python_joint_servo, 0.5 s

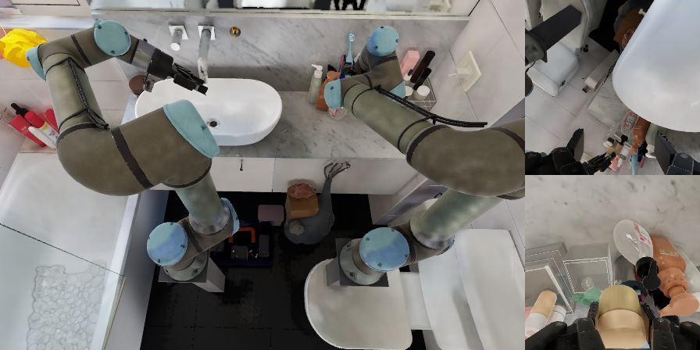R joints -72 -97 -110 -38 75 27, 636 -310 208, 48 -10 -87, 21 98 0, 46. L joints -57 -93 -95 -120 48 105, 482 240 301, -1 -80 -60, 84 32 -44, 74. Camera -185 36 988, 45 1 -89, 2 -100 0
right.servo_j([-1.252, -1.685, -1.921, -0.657, 1.309, 0.477])
right.gripper.move(0.046)
left.servo_j([-1.002, -1.622, -1.654, -2.087, 0.832, 1.841])
left.gripper.move(0.074)

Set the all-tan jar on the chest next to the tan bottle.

right.servo_j([-1.460, -1.835, -1.885, -0.585, 1.246, 0.633])
right.gripper.move(0.005)
